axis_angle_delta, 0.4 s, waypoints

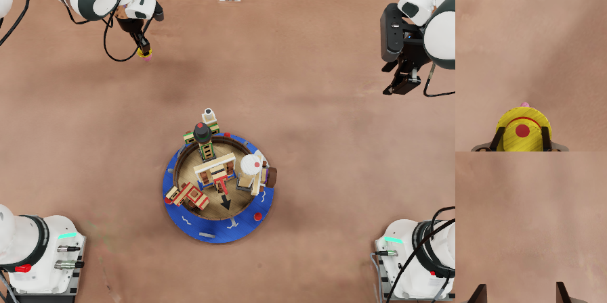R 390 -396 272, 0 0 -100, 99 -15 0, 65. L 645 311 78, 0 1 -100, -81 -58 -1, 35. Camera 0 1 849, 32 1 -95, 1 -100 0

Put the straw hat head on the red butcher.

right gripper: 6.6
left position: -7.3 0.4 13.9; rotation: 0.12 0.03 -0.99 25.5; gripper: 0.0
